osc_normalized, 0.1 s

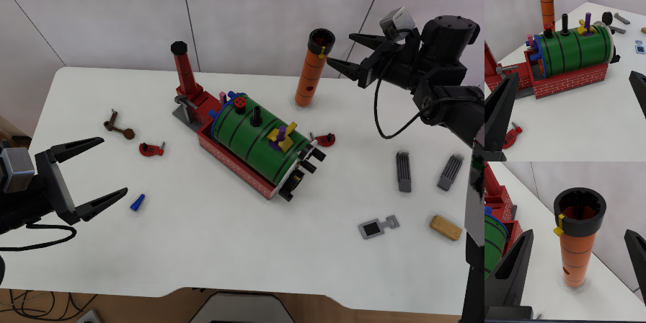R 605 -178 238, 61 74 -26, 77 -64 -2, 80. L 320 230 275, 55 -82 -14, -83 -56 0, 97. Camera 146 11 729, 39 1 -92, 4 -100 0

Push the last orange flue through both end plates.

[0.014, 0.010, -0.002, -0.001, -0.006, -0.002, -0.65, 0.000, 0.000, 0.000, 0.000, 0.000, 0.000, -1.00]
